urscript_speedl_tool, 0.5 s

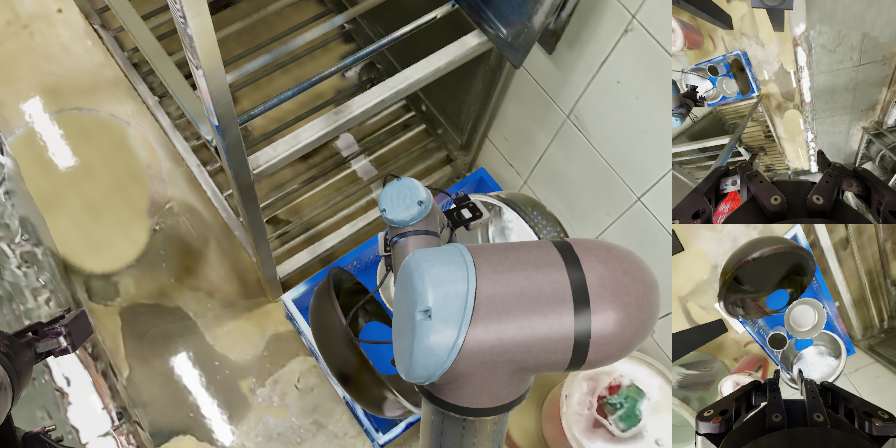R 215 1207 384, 39 92 -3, 0 3 100, 30. L -318 698 152, -16 87 47, -95 0 -33, 87. Camera 1682, 0 93 36, 100 0 0

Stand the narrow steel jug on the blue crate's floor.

halt
